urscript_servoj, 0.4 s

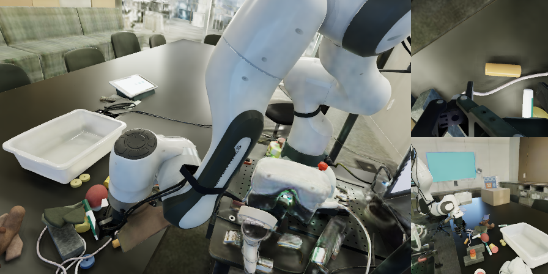R joints 74 42 -28 -128 14 165 72, 416 322 80, 20 -16 -97, 56 83 -2, 74. Camera 181 675 644, 16 -84 -52, -95 -28 16
servoj([1.2967, 0.7364, -0.4873, -2.2380, 0.2459, 2.8861, 1.2569])
rq_move(32)

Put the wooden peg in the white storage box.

servoj([1.2717, 0.8287, -0.4591, -2.1727, 0.2824, 2.9234, 1.2892])
rq_move(31)
